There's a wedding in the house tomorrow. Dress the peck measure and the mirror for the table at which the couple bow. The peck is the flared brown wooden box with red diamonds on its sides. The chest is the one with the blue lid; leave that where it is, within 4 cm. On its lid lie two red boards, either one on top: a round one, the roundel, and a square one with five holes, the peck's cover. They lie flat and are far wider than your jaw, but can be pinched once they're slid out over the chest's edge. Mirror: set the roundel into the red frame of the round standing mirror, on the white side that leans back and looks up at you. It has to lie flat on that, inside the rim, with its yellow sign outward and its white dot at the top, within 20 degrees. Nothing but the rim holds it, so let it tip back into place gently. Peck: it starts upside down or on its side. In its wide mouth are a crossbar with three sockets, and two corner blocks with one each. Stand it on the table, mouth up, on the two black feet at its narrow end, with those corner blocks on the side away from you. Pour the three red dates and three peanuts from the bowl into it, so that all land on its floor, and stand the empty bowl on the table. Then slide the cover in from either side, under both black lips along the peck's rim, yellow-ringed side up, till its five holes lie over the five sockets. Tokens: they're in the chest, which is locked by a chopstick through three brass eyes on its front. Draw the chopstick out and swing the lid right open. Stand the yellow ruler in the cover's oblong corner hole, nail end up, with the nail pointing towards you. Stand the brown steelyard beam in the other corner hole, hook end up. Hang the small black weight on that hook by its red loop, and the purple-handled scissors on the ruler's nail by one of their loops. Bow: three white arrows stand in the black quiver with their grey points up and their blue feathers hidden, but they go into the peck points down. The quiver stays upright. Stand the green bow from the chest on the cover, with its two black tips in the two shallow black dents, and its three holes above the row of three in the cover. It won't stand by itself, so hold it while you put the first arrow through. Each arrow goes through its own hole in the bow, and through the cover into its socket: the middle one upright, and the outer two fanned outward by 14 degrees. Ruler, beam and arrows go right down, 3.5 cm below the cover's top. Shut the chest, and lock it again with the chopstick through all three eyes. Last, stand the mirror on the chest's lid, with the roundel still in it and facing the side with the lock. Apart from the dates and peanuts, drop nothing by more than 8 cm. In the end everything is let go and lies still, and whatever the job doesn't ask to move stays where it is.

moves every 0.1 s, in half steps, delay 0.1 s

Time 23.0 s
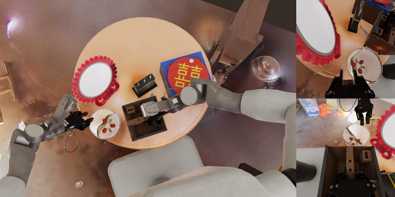C576 R493770290433571479470500596021e602676280 L439774295556574538571481432030e406673207

R519478505500500500513 L528532519
R542458513 L523528516
R541460517 L514520512
R538460520497510497500 L505510505500498500470
R542452521493516494500 L500502502500498500470
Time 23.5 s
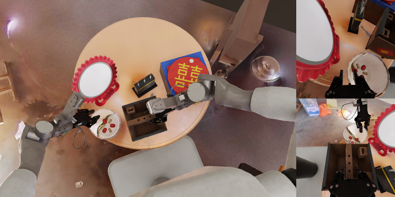C576 R500762292433571479473502596033e608671279 L444780299556573538571481432019e411677211

R538458522495516495500 L498500500500500500482
R537458524493522494500 L498502500500500500493
R541452527490528491500 L498502500500500500493
R532464520494520492500 L498502500500498500493
R528464521492522492500
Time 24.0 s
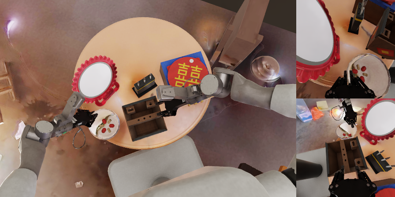C576 R509752298434574487490509599033e617664278 L444780299556573538571481432007e411677211

R535458525486530488500
R538452537487534486500
R535454534487534486500
R529458534487534486511e518488486
R527462534487534486511e512494486
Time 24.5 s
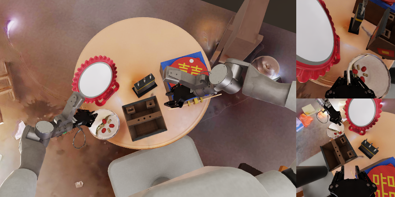C576 R517742305440580495519520596035e623658276 L444780299556573539571481433007e411677211

R521468532487534486523
R520472534487532484517
R514476534487532484511
R509478537487532484500
R507486539487532484500
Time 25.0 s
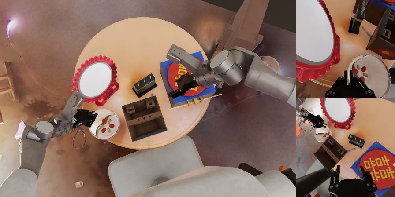C576 R523735315453588502553527580060e622660276 L444780299556573539571481433007e411677211

R507494545487532484500
R505504547488532482500
R504510550488532481500e455508540
R502520556488532481500e450494551
R511526569491530477500
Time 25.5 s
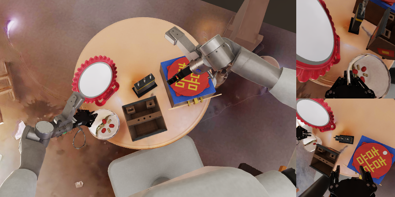C576 R525737325467594503576524560060e613666280 L444780299556573539571481433007e411677211

R509534568493526480500
R509538564494522482500
R510538556494520484500e447490538
R511538554496516484500e451484537
R518540560500514485500
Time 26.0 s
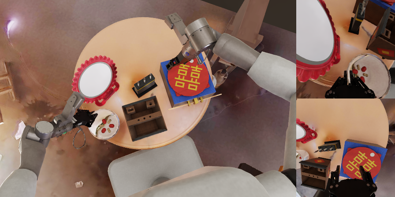C576 R527746340484599502590514541060e599667290 L444780299556573539571481433007e411677211

R519540556499514487500
R515530539499510489500
R513526532500506492500e468484521
R511524530500504494500e472480520
R519520532502504492500
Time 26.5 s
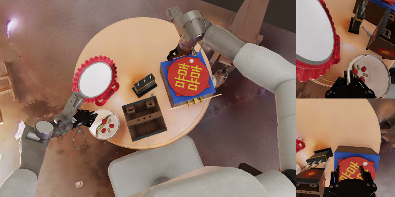C576 R531756352494600503595505532060e588665295 L444780299556573539571481433007e411677211

R513514524501504494500
R510514517499504496500
R509512515
R507508512501502496500e484484513
R506508510e486482513
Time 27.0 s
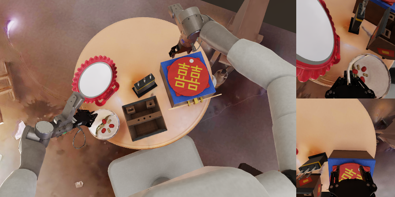C576 R533759356497600503596502528060e582664298 L444780299556573539571481433007e411677211

R508506510501500496500
R510506511
R506506510499502498500
R505504505
hold
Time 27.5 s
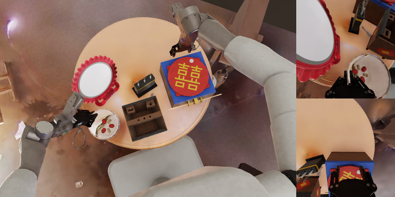C576 R534760358498600503596501527060e580662299 L444780299556573539571481433007e411677211

hold
hold
hold
L500472500
L500444500
L504408509504502499494
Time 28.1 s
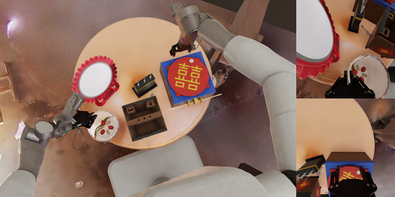C576 R534761358499600503596501527060e579662299 L443779297555575537572480433007e409676209

L510386517507504498494
L521378524513516499494
L530378526516528500494
L546388528518534501494
L553398528520534503494
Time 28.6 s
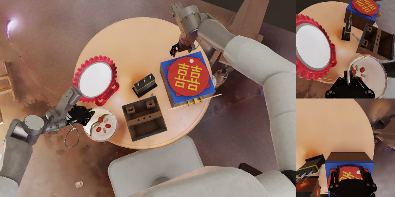C576 R534760358499600503596500527060e579662299 L447753298560573532560486422006e401666205

L569410528518536501494
L579418530518536501494
L583434531516534500494e512508536
L581444529516532500494e517514539
L569454528513524499494
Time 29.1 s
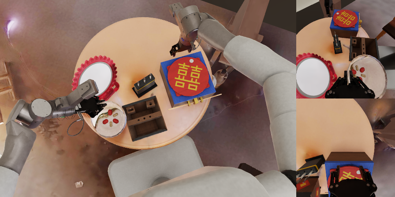C576 R534760358499600503596500527060e579662299 L463739302565572522535497406006e401664211

L572458526513524499494
L576464525515526500494
L574468525513524499494
L572472526511524499494
L578474528513526499494
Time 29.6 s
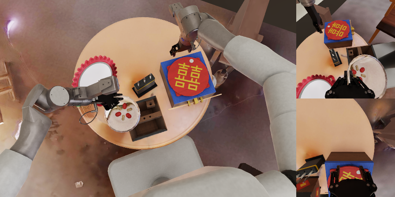C576 R534760358499600503596500527060e579662299 L478735306568572514516505401006e406666222

L574476527513524499494
L574480527513526499494
L575484529513528499494
L570484526511524499494
L565488527510524501494
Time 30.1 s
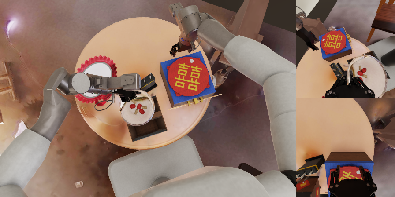C576 R534760358499600503596500527060e579662299 L495733311569572506494513401006e414668234

L562492526512524501494
L560490525511522499494
L539490518507514498494
L531492518506512500494
L529492518506512500494
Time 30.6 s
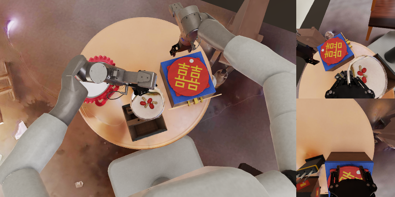C576 R534760358499600503596500527060e579662299 L504735315569573500480518404006e423668243

L533490517507512498494
L527490515507510498494
L522490512506510500494e514482524
L522488512504510499494e513480524
L519488513504508499494
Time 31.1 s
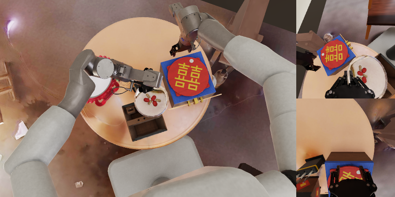C576 R534760358499600503596500527060e579662299 L509736317568573496471521407006e428666248

L522490512505508497494
L518490509505506497494
L515488508
L511486507
L511484505
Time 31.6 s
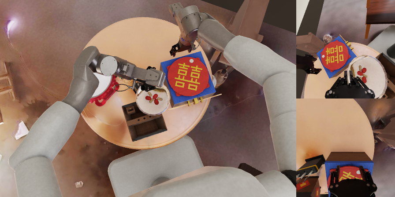C576 R534760358499600503596500527060e579662299 L511737318568574495469522408006e431665250

L509484504
L509484504
L507486506
L509486506
L509486506
L509486506
L509484506
L509484504
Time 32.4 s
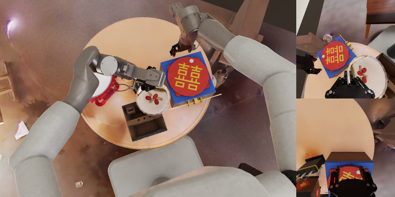C576 R534760358499600503596500527060e579662299 L511736318568574495469522408006e431665250

L507488504
L507490504
L505490503
L507490504
L508490502
L508490502
L508490502
L505490503
L505490503
L505492503
L505492503
L505492503
L505492503
L503492503
L504494501
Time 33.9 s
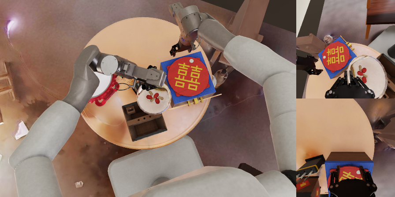C576 R534760358499600503596500527060e579662299 L512735319568573495468523408006e430665250

L502496500
hold
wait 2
L496490491516500496494
L492482482533498494494
L487484468536498495494
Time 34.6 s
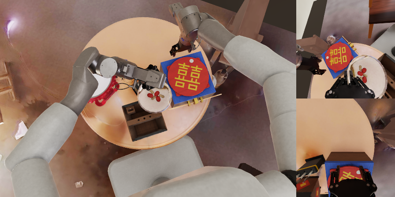C576 R534760358499600503596500527060e579662299 L512733319569572502469532410006e427665248

L493484463535498492494
L493486461535500490494
L490490458534500490494
L489492454534500490494
L489496454534500490494
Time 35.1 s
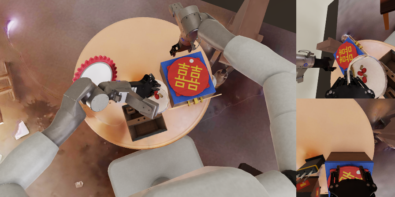C576 R534760358499600503596500527060e579662299 L508728312574560529475565428006e412668230

L490500450534500488494
L490502450532500487494
L489508448532502487494
L488510450534502488494
L488514450532500487494
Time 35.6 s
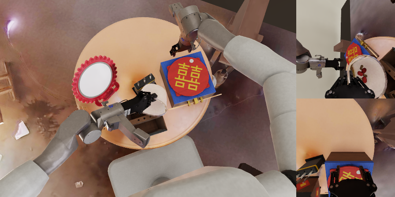C576 R534760358499600503596500527060e579662299 L505727302580540545483587454006e406670215

L488514450530500487494
L488514458523500489495
L490514466518500492495
L492508473518500494495
L490508473518500494495
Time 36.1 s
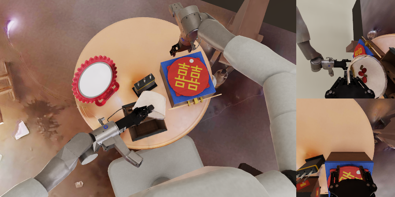C576 R534760358499600503596500527060e579662299 L503728294583521552491597476006e405672206

L490506473518500494495e508514475
L491506471518498494495e510516476
L490504475518498492495
L490506473520500493495
L494508474520500493495
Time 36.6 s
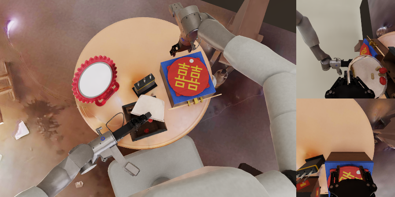C576 R534760358499600503596500527060e579662299 L500728288583506555497600495006e407675202

L497508472518500492495
L495508472518500494495
L495508472518500494495
L498508483511500497495
L500508484509500496495
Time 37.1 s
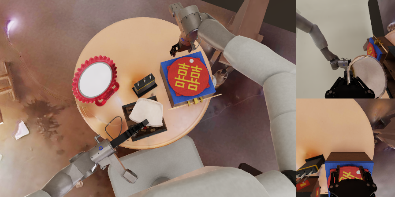C576 R534760358499600503596500527060e579662299 L499729282583493555502599510006e410678201

L498504483512500495495
L499508481512502495495
L499508481511502497495
L498506483511500497495
L499506481512500495495
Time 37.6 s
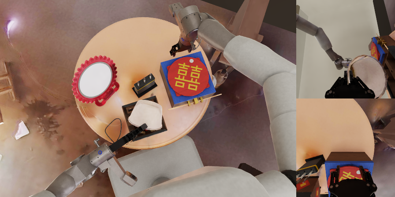C576 R534760358499600503596500527060e579662299 L498729279583483553506598521006e413681202

L502506486509500496495
L502506492
L503502495
L503500495
L503500495
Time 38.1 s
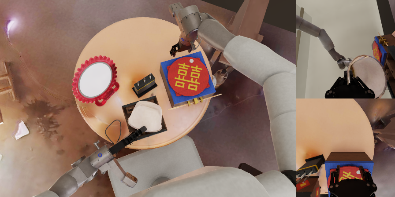C576 R534760358499600503596500527060e579662299 L497729278582480553507597525006e414683202

L503500495
L503500495
L503500497
hold
hold
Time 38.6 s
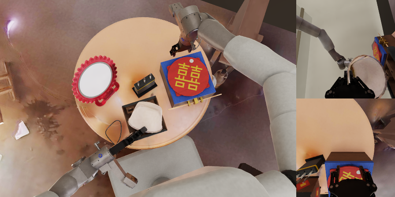C576 R534760358499600503596500527060e579662299 L498729277583480553507597525006e415683202

hold
hold
hold
hold
hold
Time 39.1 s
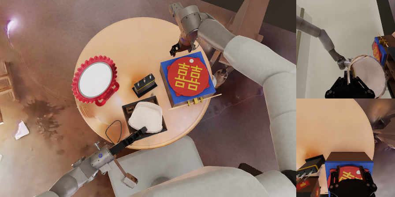C576 R534760358499600503596500527060e579662299 L498729277583480553508596525006e415683202

hold
hold
hold
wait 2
L506498518484500506495
L510494535468500511495
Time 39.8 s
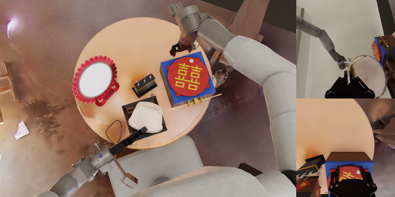C576 R534760358499600503596500527060e579662299 L499731278583484554506598520006e413681202

L510482544464500512495
L510482544464500512495
L511480544466502512495
L511480544466502512495
L511480546466500512495
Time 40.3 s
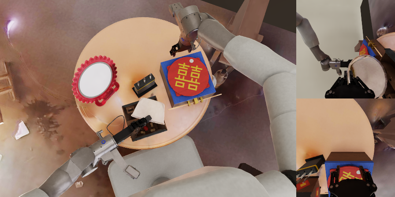C576 R534760358499600503596500527060e579662299 L502729289583513554494599485006e407675203

L511480546466500512495
L511482546466502512495
L512482549466502512495
L514480549466500512495
L517480548466500512495
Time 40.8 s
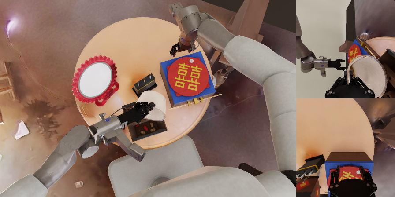C576 R534760358499600503596500527060e579662299 L505728299580540545484586452006e406671211

L515484547466502512495
L514488549466502512495
L510496550467500514495
L511498548468500513495e535500567
L509502546466500512495e542500570
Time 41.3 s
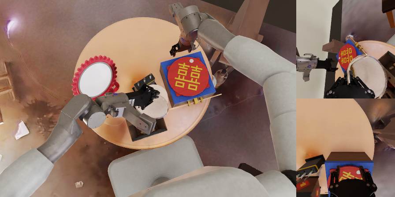C576 R534760358499600503596500527060e579662299 L509728308575561527475563427006e411670226

L509504548464498512495
L490502539467492508495
L470502528470484505495
L442506508477474500495
L431504495483470496495
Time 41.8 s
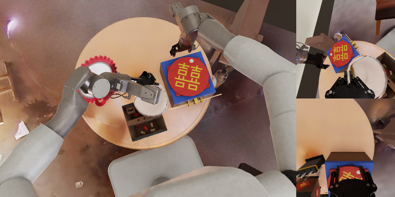C576 R534760358499600503596500527060e579662299 L506730315569570515478540411006e416669235

L443506490488478497495
L443506488488480497495
L438500484487476495495
L434504485488476497495
L436504484490476498495
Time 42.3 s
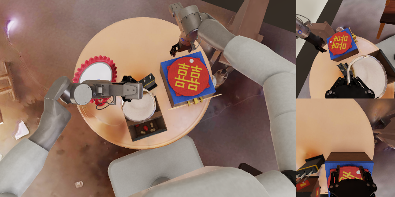C576 R534760358499600503596500527060e579662299 L490732312567571522502528404006e409668224

L433506481489474495495
L433508481489476495495
L433510481488476497495
L431510480486474497495
L437510482489478495495e487498453
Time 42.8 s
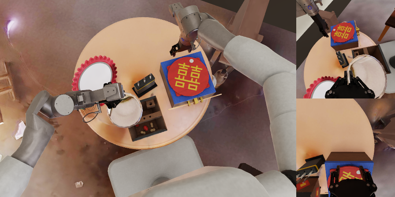C576 R534760358499600503596500527060e579662299 L476733308565571529522519404006e403667214

L437514482489476495495e491500454
L433518479487472495495
L439518480488478497495
L443522481488476497495
L438528482487472495495
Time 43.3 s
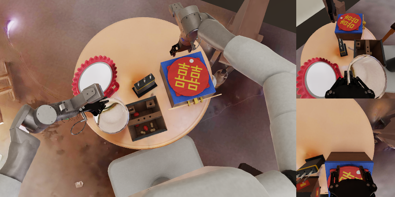C576 R534760358499600503596500527060e579662299 L460738304560572536545508411006e400665204

L449528483488478497495
L452534486486476497495
L450542487485470494495
L458538487488478497495
L466544489488478497495
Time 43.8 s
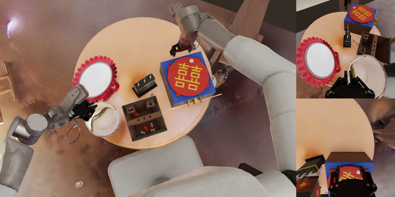C576 R534760358499600503596500527060e579662299 L448747300554574540563496422006e400666199

L468554494487472495495
L475548492489478495495
L489550495491478496495
L491560504489474495495
L495564497489478495495
